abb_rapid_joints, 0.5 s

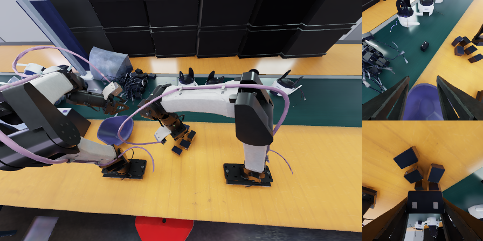R joints 69 116 94 -78 10 -55, 152 28 113, 11 -23 -97, 82 57 -4, 52. L joints 33 79 58 -66 46 85, 259 301 185, 42 -59 -69, -81 -59 1, 51. Camera -93 -5 594, 54 5 -84, 5 -100 -3
T_ROB_R: MoveAbsJ [68.9,115.7,94.0,-78.4,10.5,-55.4], vmax, fine, tool0;
T_ROB_R: g_MoveTo 51.5;
T_ROB_L: MoveAbsJ [32.6,78.7,58.1,-66.3,46.3,85.3], vmax, fine, tool0;
T_ROB_L: g_MoveTo 50.8;

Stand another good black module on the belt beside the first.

T_ROB_R: MoveAbsJ [58.1,115.2,94.2,-72.7,-0.5,-43.4], vmax, fine, tool0;
T_ROB_R: g_MoveTo 41.5;
T_ROB_L: g_MoveTo 51.6;
